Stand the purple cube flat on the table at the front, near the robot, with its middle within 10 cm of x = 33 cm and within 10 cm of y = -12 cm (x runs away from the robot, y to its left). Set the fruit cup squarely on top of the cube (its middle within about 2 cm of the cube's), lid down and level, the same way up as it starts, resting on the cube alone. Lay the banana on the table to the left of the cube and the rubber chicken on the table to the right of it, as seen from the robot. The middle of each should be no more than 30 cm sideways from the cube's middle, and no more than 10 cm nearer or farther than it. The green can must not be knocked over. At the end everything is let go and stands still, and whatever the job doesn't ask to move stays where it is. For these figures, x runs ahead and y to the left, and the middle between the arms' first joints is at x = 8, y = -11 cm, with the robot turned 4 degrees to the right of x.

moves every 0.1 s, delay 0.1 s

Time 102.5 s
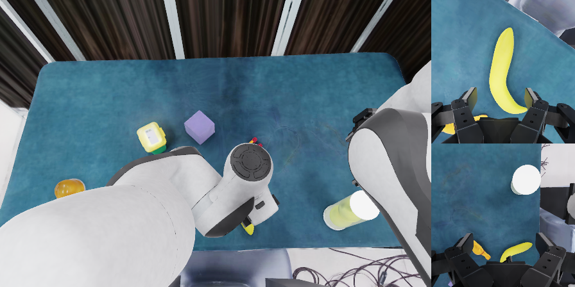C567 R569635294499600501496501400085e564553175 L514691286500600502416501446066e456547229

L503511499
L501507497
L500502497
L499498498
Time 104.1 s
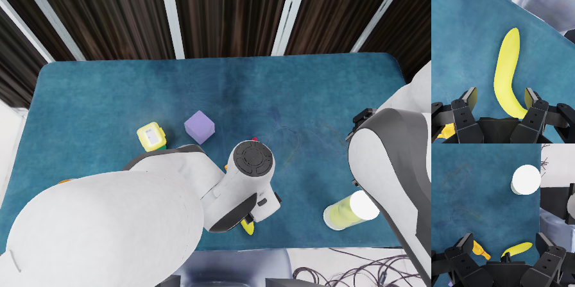C567 R569635294499600501496501400085e564553175 L515694287501600500415501447066e458548233

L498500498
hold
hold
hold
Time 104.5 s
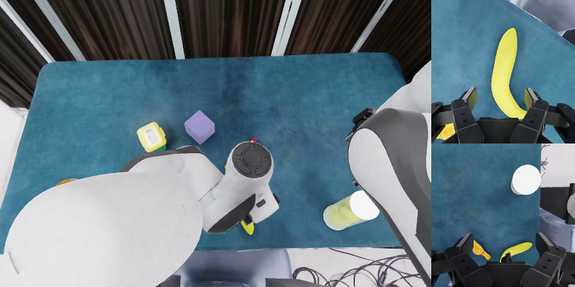C567 R569635294499600501496501400085e564553175 L515695287500600500415500447066e457548233

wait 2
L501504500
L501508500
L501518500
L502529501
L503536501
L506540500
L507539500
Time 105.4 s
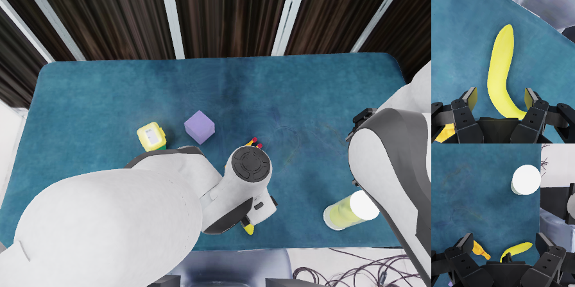C567 R569635294499600501496501400085e564553175 L513698286499600501415500447066e458549235

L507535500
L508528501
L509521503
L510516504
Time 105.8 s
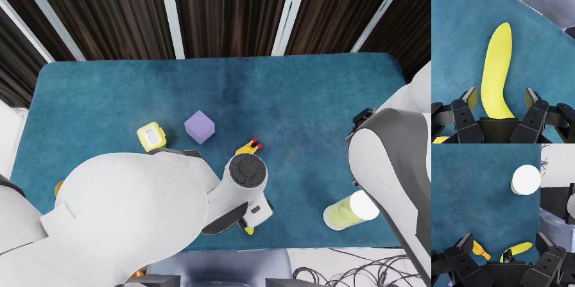C567 R569635294499600501496501400085e564553175 L512705285499600500415499447066e462551241

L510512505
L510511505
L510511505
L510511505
